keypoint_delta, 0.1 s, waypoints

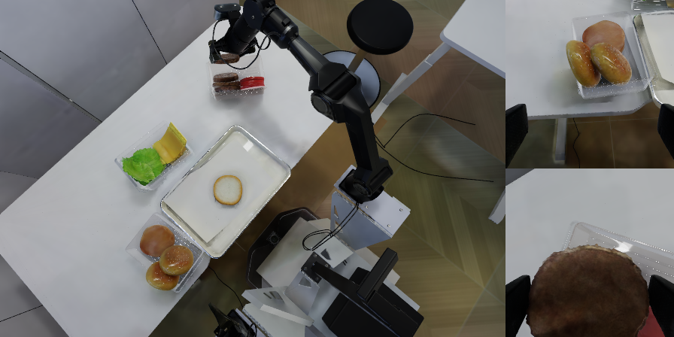R -81 630 518, -45 88 17, 82 33 47, 91. L -120 591 -224, -60 61 52, 69 6 73, 100. Camera 759, 1 97 24, 100 -1 0

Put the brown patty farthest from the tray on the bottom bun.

R511497450505502505496498497
